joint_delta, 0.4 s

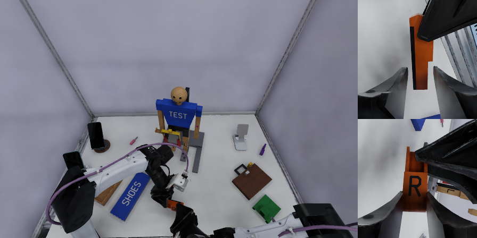R joints 94 69 23 13 42 -53, 115 -18 116, 63 67 -40, 43 13 89, 31. L joints -44 103 76 -65 46 64, 152 25 110, -50 -51 -70, -86 39 33, 34. Camera -79 -18 836, 69 -1 -72, -2 -100 0

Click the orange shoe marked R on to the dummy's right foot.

R500500500500501501469 L567513564397518559466
